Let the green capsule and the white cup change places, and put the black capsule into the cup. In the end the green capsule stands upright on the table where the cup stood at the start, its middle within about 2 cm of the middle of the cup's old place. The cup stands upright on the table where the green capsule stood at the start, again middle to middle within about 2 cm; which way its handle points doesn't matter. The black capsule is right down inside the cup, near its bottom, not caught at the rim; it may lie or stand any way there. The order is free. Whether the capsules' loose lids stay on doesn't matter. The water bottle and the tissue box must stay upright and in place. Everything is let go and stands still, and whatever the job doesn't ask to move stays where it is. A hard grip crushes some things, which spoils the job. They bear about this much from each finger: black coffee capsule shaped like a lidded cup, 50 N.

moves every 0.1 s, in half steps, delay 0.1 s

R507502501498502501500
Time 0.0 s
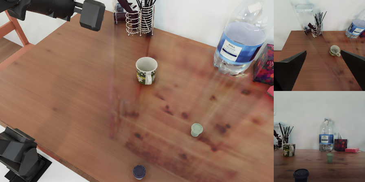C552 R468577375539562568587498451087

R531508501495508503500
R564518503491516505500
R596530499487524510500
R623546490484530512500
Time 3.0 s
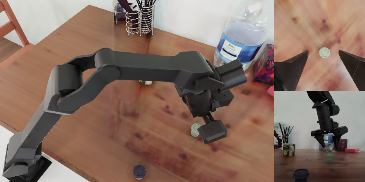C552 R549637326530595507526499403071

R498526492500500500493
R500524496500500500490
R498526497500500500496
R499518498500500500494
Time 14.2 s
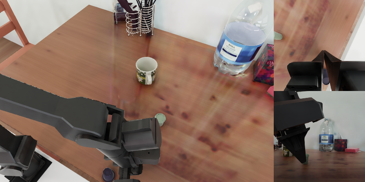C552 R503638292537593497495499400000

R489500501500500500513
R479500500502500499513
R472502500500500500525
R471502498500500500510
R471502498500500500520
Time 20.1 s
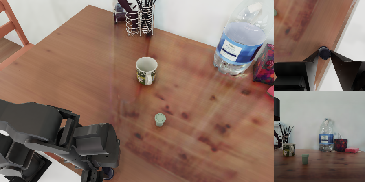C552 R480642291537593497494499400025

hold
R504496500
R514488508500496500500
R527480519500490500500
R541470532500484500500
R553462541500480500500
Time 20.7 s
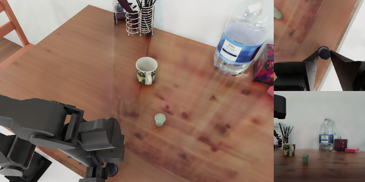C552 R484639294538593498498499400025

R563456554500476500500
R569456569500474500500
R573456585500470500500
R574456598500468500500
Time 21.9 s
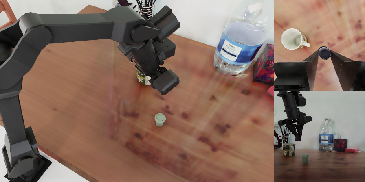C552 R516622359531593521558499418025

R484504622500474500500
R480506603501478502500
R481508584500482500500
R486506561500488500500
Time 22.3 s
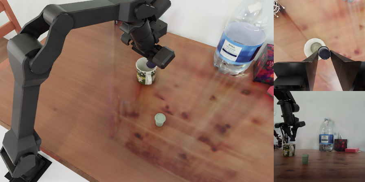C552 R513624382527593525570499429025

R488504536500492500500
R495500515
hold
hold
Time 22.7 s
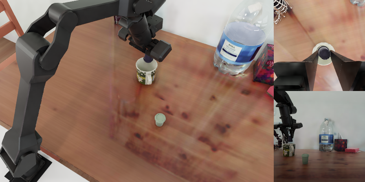C552 R511625388525593526574499432025

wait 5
R502512499
R502524499
R502530499
R502530499
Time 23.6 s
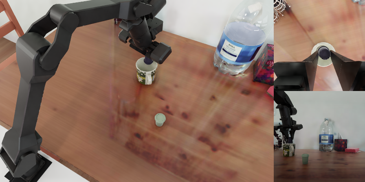C552 R511628388525593526573499432025

R499530498
R499532498
R499530498
R502530499
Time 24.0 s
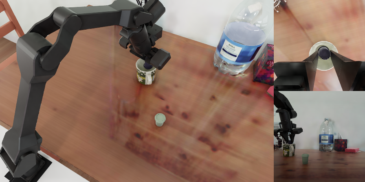C552 R511633388525593526573499432026

R500530500
R498530501
R500530500
R500530500
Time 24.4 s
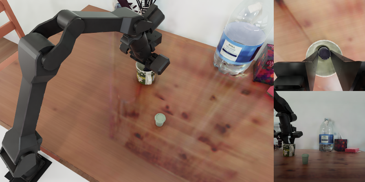C552 R512639388525593526573499432026

R500522500
R499516498
R499510498500502500514
R499508498500502500510
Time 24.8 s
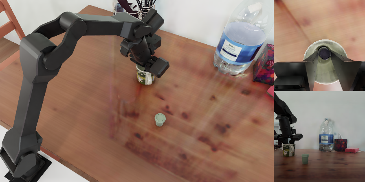C552 R512642388526593527573499432027

R497506499498502501506
R495508498
R496508498
R499506498
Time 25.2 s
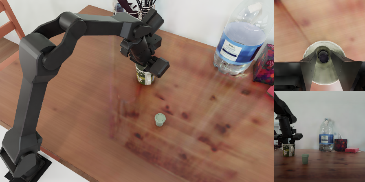C552 R512642388527593526573498431034

R496496498
R494486497
R495480496
R498474497
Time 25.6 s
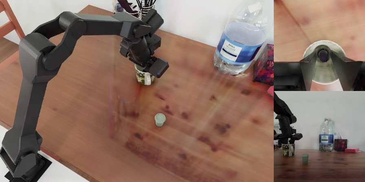C552 R511642387525593525573498432034

R497470499500500500505
R498470501500500500505
R497470502499500503500
R497470502
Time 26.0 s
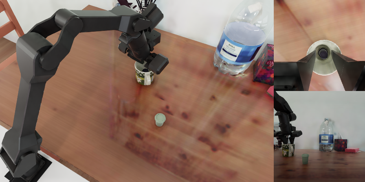C552 R510637387525594525573499432039

R494472506497500502500
R491474508495500503500
R496482505
R498490501
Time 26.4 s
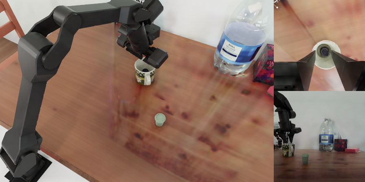C552 R508632388522595522573499432039

hold
hold
R503496501
R501496502
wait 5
R492500507
R486500512
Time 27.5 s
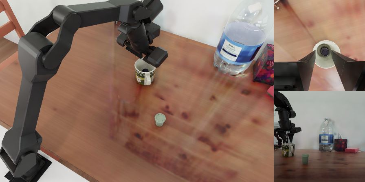C552 R508632388522595522573499432039

R481504515
R481506515
R484512512
R485516511
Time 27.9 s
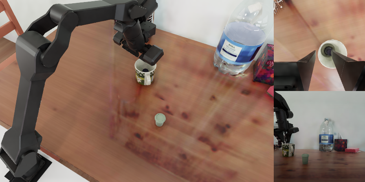C552 R505633391522595522573499432039

R491522508500500500491
R494520506500500500491
R497516502
R497514499500500500496
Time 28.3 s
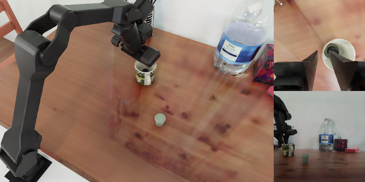C552 R503636392522595523573499432029

R498516501500500500494
R498516501
R500508500
R498506501501500502475
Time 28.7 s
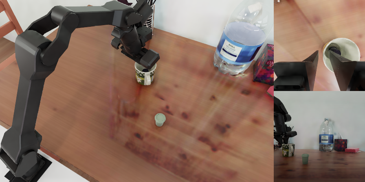C552 R503639392522595522573499432025

R500506500500500500475
R500504500500500500490
hold
R499506498
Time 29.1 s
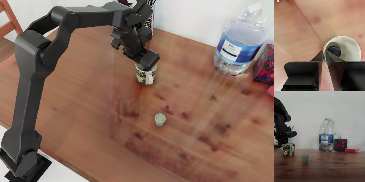C552 R503639392523595523573498432005

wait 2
R497504499
R499490498
R500478500
R500470500
R501466502
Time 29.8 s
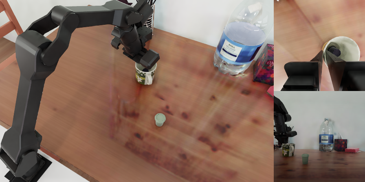C552 R503638392522595522573499432005

R503476501
R503484501
R501492502
R501492502
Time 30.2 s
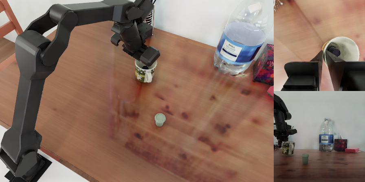C552 R503635392521595522573499432004

R503492501
R503492501
R503494501
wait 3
R516498488500504500496
R558498456500516500496
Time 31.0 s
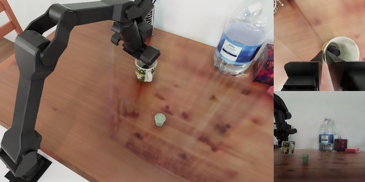C552 R503634392522595522573499432004

R611500407500532500496
R647502359500544500496
R656502322500552500496
R645500305500552500496
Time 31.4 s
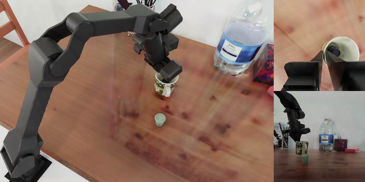C552 R526634372527595517555499416004

R616502308500548500496
R582502336500540500496
R545500396500524500496
R517500461500510500496
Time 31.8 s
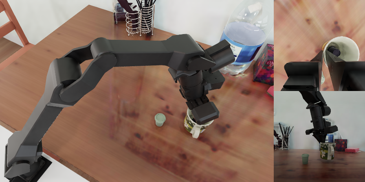C552 R547634336531595507526499403004

R502500496
hold
hold
hold
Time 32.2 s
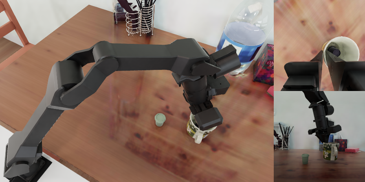C552 R548634334531595507524499403004

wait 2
R498510501
R499518498
R500524500
R499524498
R500518500
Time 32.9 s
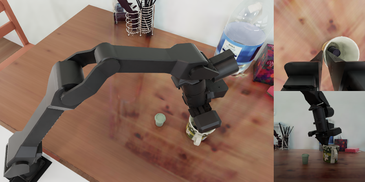C552 R548638334531595507524499403005

R500512500
R498510501498500501518
R497510499499500503518
R499508498499500503516
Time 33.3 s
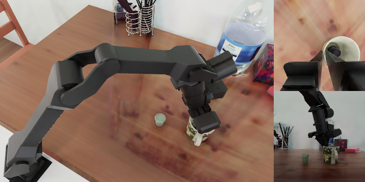C552 R548639334531595507524499403015

hold
hold
hold
R497490499500500500508
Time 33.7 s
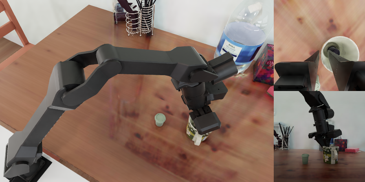C552 R548639334531595506524499403021

R497478499500500500508
R500468500500500500512
R503468501500500500507
R501470502500500500512
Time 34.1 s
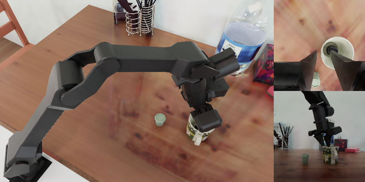C552 R548635334531595506524499403035

R500470500500500500506
R500470500500500500512
R500468500502498499507
R500482500500500500505
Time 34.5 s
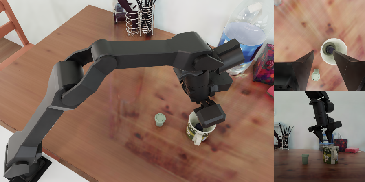C552 R548629334531595506524499403050

R503494501
hold
hold
hold
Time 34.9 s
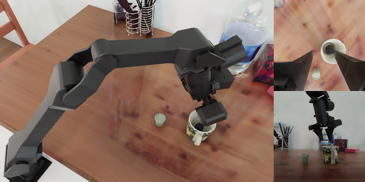C552 R548628334531595507524499403052

hold
R496502500
R486504503500498500500
R474508503502494499500
R462514506500492500500
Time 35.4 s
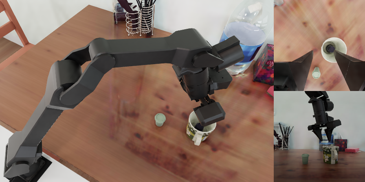C552 R546628334530595507525499403052

R448518506500492500500
R437522506500490500500
R432524502500488500500
R431528500500488500500
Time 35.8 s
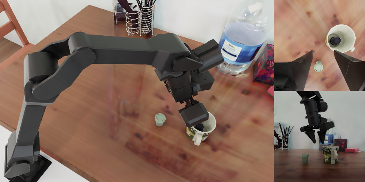C552 R536632335530595509531499405052

R433530499500490500500
R438526496500492500500
R450522496500494500500
R469514497
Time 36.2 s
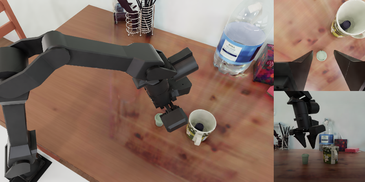C552 R523637335530595511537499407052

R488504500
hold
hold
hold
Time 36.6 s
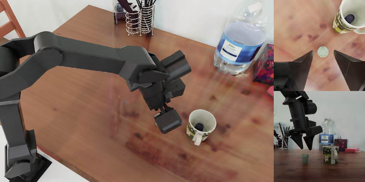C552 R520638334530595511538499407052

hold
R500510500
R500522500
R500528500
R499528498
R498520501
